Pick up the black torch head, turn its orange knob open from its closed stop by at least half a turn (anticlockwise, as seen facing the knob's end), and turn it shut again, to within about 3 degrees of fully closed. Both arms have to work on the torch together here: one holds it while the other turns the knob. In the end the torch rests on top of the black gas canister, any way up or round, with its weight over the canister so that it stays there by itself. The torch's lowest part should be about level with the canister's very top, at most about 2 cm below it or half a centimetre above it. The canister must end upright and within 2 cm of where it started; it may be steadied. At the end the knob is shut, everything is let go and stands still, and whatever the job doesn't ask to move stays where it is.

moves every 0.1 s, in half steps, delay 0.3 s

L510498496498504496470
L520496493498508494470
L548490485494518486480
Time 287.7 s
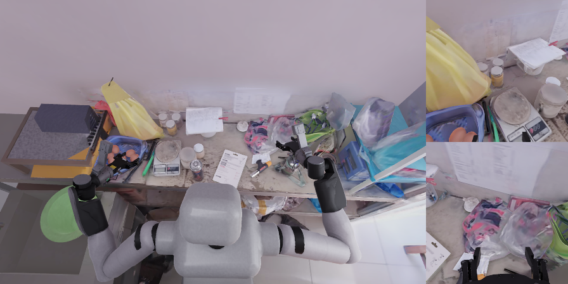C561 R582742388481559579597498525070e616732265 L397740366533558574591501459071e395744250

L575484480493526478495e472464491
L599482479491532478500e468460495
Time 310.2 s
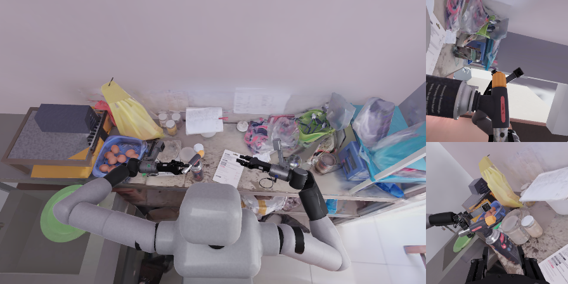C561 R524734360410515540540565565044e609741259 L467737349600494495495403522022e375694293

hold
L500500500
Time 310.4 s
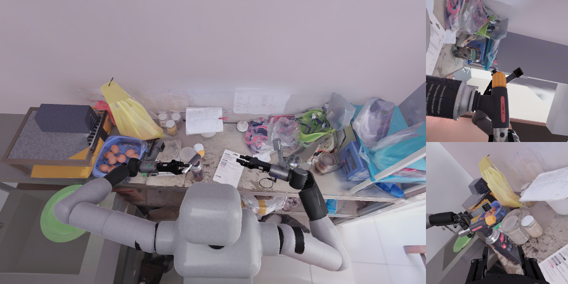C561 R524734360410515540540565565044e609741259 L467737350600494495495403522022e375694293

hold
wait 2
L500500500500500500520
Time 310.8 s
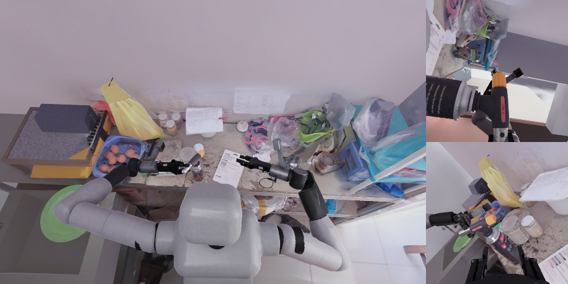C561 R524734360410515540540565565044e609741259 L467737350600494495495403522022e375694293

L500500500500500500520
L500500500500500500517
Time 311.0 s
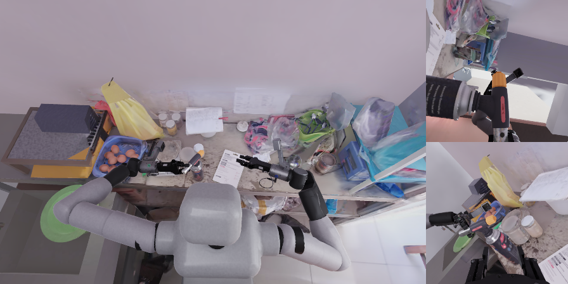C561 R524734360410515540540565565044e609741259 L467737350600494495495403522022e375694293

hold
hold
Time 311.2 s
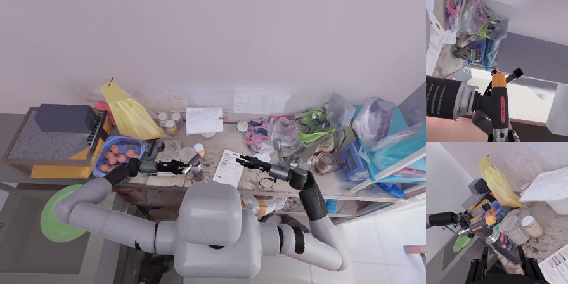C561 R524734360410515540540565565044e609741259 L467737350600494495495403522030e375694293

hold
hold
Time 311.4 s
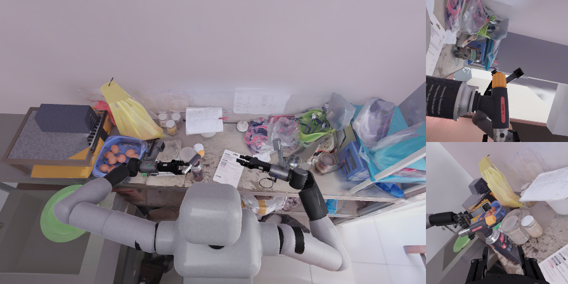C561 R524734360410515540540565565044e609741259 L467737350600494495495403522040e375694293

L492500502500498500510
L484502504500496500510
L468504509500492500507
L458504511500490500500
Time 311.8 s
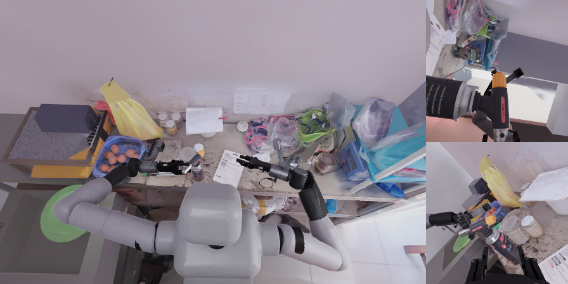C561 R524734360410515540540565565044e609741259 L467738350600494495495403522042e375694293

L452504513500488500500
L452504513500488498500
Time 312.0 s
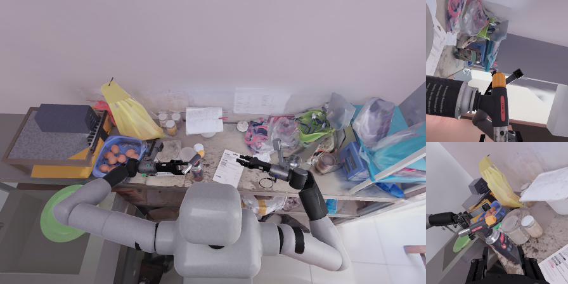C561 R524734360410515540540565565044e609741259 L465738350600494497495402521049e375694291

L464504511498490500500
L474506507498492500500
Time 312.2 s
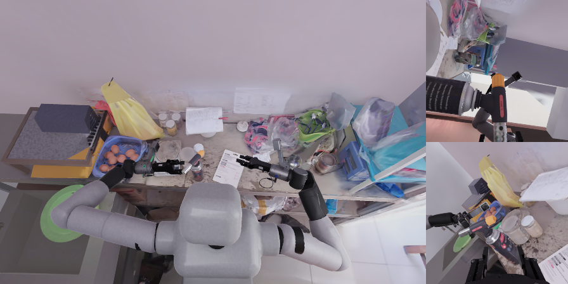C561 R524734360410515540540565565044e609741259 L461738351600494500494402521050e374695289

L488502504
L496502502
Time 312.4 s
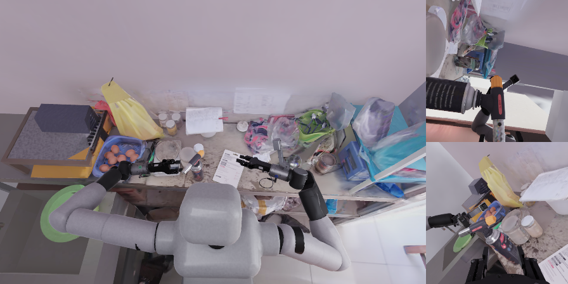C561 R524734360410515540540565565044e609741259 L456739352600494504493402521050e373695286

hold
hold
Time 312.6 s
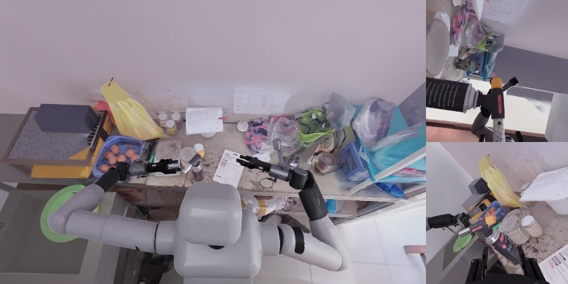C561 R524734360410515540540565565044e609741259 L454739353600493506492403521050e373695285

hold
hold
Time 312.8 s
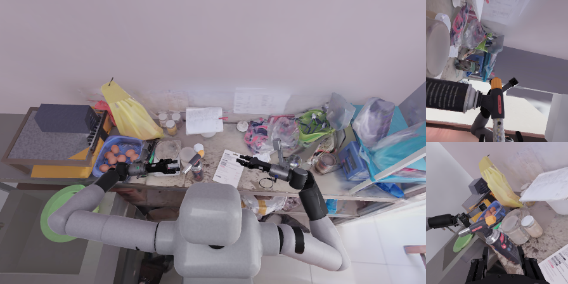C561 R524734360410515540540565565044e609741259 L454739353600493507492403521050e373695285

hold
hold
